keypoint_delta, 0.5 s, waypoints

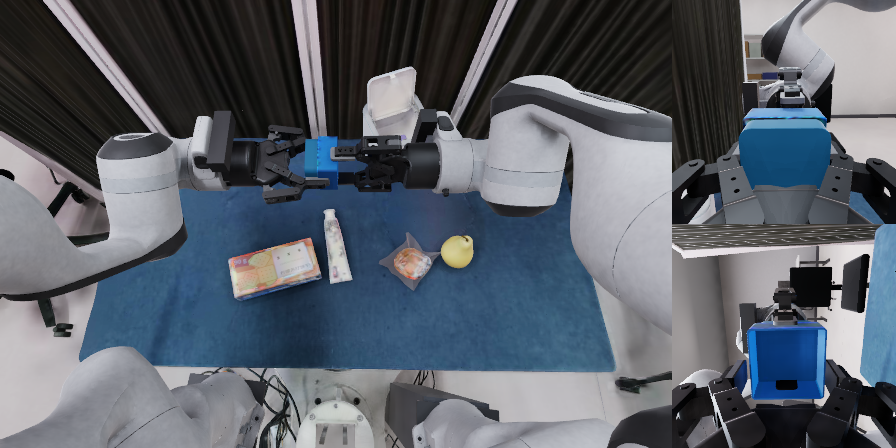R -6 511 298, -100 0 0, 0 100 -1, 68. L -35 512 306, 100 0 -1, -1 0 -100, 56. Camera 863, -2 93 36, 100 2 0

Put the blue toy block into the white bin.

R498503497501544501500451503 L500500499500500540500500460
